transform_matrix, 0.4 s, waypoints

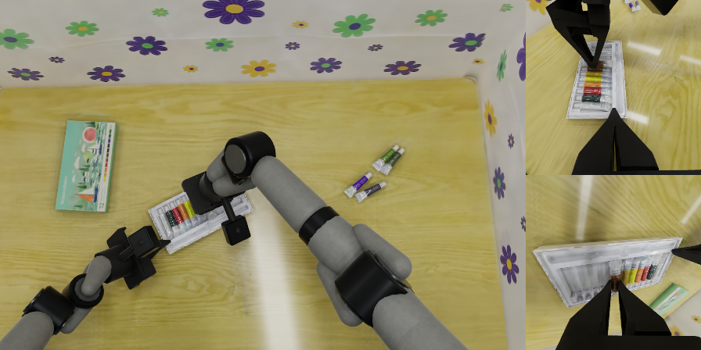R 425 192 26, -7 30 -95, -44 85 30, 11. L 338 268 25, 37 -68 -63, -88 -47 -2, 0. Camera 231 77 1081, 22 0 -97, -1 -100 0
right matrix: -0.894 -0.442 -0.068 0.425 -0.441 0.847 0.297 0.192 -0.074 0.295 -0.953 0.026; gripper: 0.011
left matrix: 0.286 -0.883 0.373 0.338 -0.565 -0.470 -0.678 0.268 0.774 -0.016 -0.633 0.025; gripper: 0.000

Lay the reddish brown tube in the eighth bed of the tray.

right matrix: -0.895 -0.443 -0.052 0.427 -0.438 0.850 0.291 0.191 -0.085 0.283 -0.955 0.027; gripper: 0.006
left matrix: 0.302 -0.885 0.355 0.334 -0.574 -0.466 -0.673 0.269 0.761 -0.001 -0.649 0.021
